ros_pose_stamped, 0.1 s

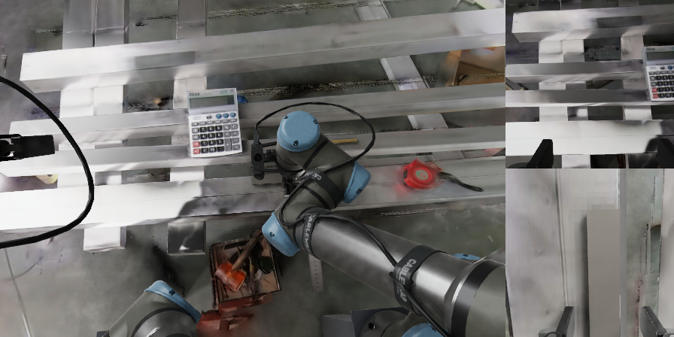R 423 -101 18, 7 0 -100, 100 -2 7, 59. L 371 349 409, 47 -2 -88, -2 -100 1, 87. Camera 122 12 901, 35 -3 -94, -8 -100 0
right_pose: {position: {x: 0.4228, y: -0.1007, z: 0.0181}, orientation: {x: 0.714, y: 0.699, z: 0.022, w: 0.025}}
right_gripper: {position: 0.0594}
left_pose: {position: {x: 0.3712, y: 0.3487, z: 0.4088}, orientation: {x: 0.970, y: -0.008, z: 0.243, w: 0.009}}
left_gripper: {position: 0.0875}

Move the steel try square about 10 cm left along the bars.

right_pose: {position: {x: 0.4225, y: -0.1007, z: 0.0178}, orientation: {x: 0.714, y: 0.699, z: 0.023, w: 0.025}}
right_gripper: {position: 0.0558}
